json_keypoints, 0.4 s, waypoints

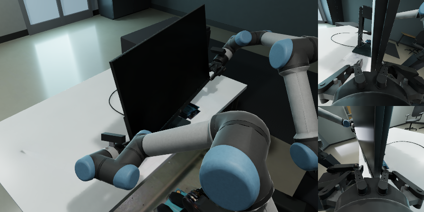R 711 -326 179, 4 87 -49, 96 -16 -21, 54. L 629 322 177, 17 -89 -43, -93 -29 22, 54. Camera 59 808 950, 53 -59 -61, -74 -67 0
{"right": {"points": [706.3, -430.3, 237.5, 675.8, -319.5, 186.9, 746.9, -331.7, 171.2]}, "left": {"points": [608.2, 428.4, 227.8, 594.6, 311.2, 184.8, 663.6, 332.8, 168.2]}}

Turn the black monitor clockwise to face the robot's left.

{"right": {"points": [646.2, -423.4, 248.0, 630.7, -309.5, 197.6, 699.7, -331.1, 181.8]}, "left": {"points": [666.6, 444.9, 233.3, 638.1, 330.4, 190.4, 709.1, 342.9, 173.7]}}
